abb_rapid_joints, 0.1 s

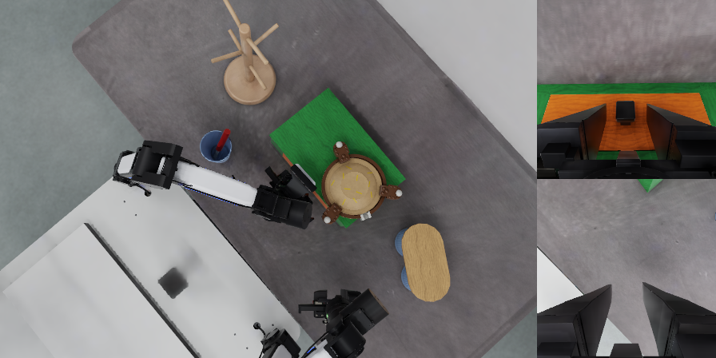R joints -1 63 66 -80 -11 131, 197 -274 183, 17 19 -97, 75 -66 0, 34. L joints -57 116 83 -36 -30 -49, 317 -34 56, 56 -1 -83, 4 100 1, 43. Camera 176 -70 1286, 7 9 -99, 75 -66 0
T_ROB_R: MoveAbsJ [-1.2,63.3,65.5,-80.5,-11.3,131.4], vmax, fine, tool0;
T_ROB_R: g_MoveTo 34.5;
T_ROB_L: MoveAbsJ [-57.1,116.3,83.5,-35.5,-30.1,-49.0], vmax, fine, tool0;
T_ROB_L: g_MoveTo 43.0;

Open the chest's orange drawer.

T_ROB_R: g_MoveTo 34.8;
T_ROB_L: g_MoveTo 11.5;
